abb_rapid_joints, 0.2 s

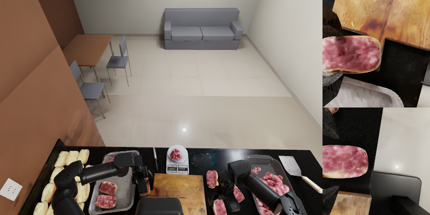R joints -64 -74 79 -102 18 -71 78, 253 -351 58, -25 -4 -97, -15 99 0, 88. L joints -82 49 -95 -115 -16 -7 -80, 374 120 79, 1 -1 -100, -25 97 -1, 69. Camera -43 -23 1188, 70 3 -71, 3 -100 -1
T_ROB_R: MoveAbsJ [-63.6,-74.2,79.4,-101.9,18.3,-70.8,78.0], vmax, fine, tool0;
T_ROB_R: g_MoveTo 87.9;
T_ROB_L: MoveAbsJ [-82.0,48.9,-95.2,-115.3,-15.8,-7.0,-80.0], vmax, fine, tool0;
T_ROB_L: g_MoveTo 68.6;

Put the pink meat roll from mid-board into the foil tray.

T_ROB_R: g_MoveTo 88.5;
T_ROB_L: MoveAbsJ [-81.0,62.2,-94.9,-120.6,-17.7,-14.7,-78.1], vmax, fine, tool0;
T_ROB_L: g_MoveTo 64.2;
